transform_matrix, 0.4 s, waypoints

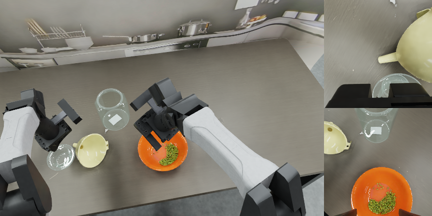R 355 -59 152, 40 30 -87, 62 -79 1, 74. L 421 310 65, 16 -12 -98, -83 -56 -6, 3. Camera -1 2 824, 57 -10 -82, -17 -99 0
right matrix: 0.680 0.616 0.397 0.355 0.536 -0.788 0.304 -0.059 0.500 0.007 -0.866 0.152; gripper: 0.074
left matrix: 0.537 -0.829 0.157 0.421 -0.822 -0.556 -0.121 0.310 0.188 -0.064 -0.980 0.065; gripper: 0.003

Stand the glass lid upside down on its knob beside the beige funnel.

right matrix: 0.687 0.612 0.391 0.355 0.527 -0.791 0.312 -0.058 0.500 -0.008 -0.866 0.152
left matrix: 0.554 -0.822 0.132 0.415 -0.815 -0.568 -0.117 0.314 0.171 -0.043 -0.984 0.054; gripper: 0.000
